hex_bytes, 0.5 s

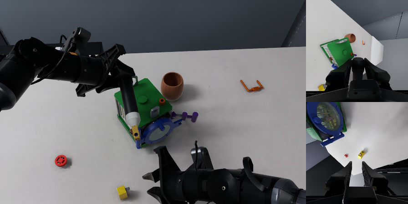R -3 601 207, -61 73 30, 31 57 -76, 28. L -69 468 413, 67 63 38, 65 -75 10, 35. Camera 719, 0 81 59, 100 0 0

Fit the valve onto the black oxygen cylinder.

7437BD9D44C2686A24B55800800800800800800FFF
